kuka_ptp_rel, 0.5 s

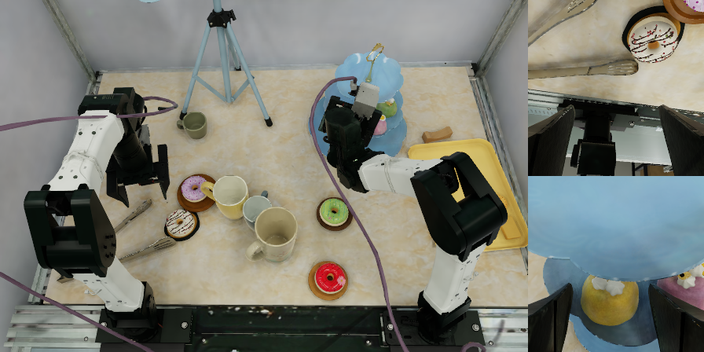R joints 31 104 56 30 44 21, 471 -156 134, 93 -26 -25, -30 -94 -14, 70. L joints 1 94 81 -80 0 -12, 248 308 144, -6 0 -100, 22 -98 -1, 79. Camera -172 9 979, 49 4 -87, 1 -100 -4

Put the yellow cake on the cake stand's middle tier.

R: PTP_REL {A1 -0.01, A2 -0.06, A3 -0.01, A4 0.03, A5 -0.01, A6 -0.01}
R: GRIP(71.4)
L: GRIP(79.7)
